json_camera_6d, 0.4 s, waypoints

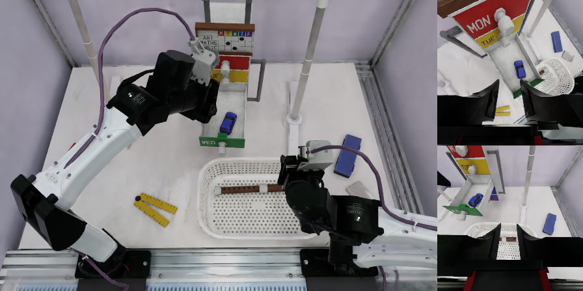R 175 31 781, -7 -78 63, 100 -3 6, 36. L -33 -102 811, 49 -25 84, 82 45 -35, 48. Camera 944, -2 -51 -86
{"right": {"position": [0.175, 0.031, 0.781], "rotation": [0.029, -0.630, -0.776, 0.997, -0.033, 0.063], "gripper": 0.036}, "left": {"position": [-0.033, -0.102, 0.811], "rotation": [0.286, -0.858, -0.426, 0.825, 0.447, -0.346], "gripper": 0.048}}

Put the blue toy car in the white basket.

{"right": {"position": [0.170, 0.033, 0.786], "rotation": [0.005, -0.636, -0.772, 0.997, -0.053, 0.051], "gripper": 0.036}, "left": {"position": [-0.018, -0.100, 0.806], "rotation": [0.276, -0.890, -0.363, 0.876, 0.389, -0.286], "gripper": 0.048}}
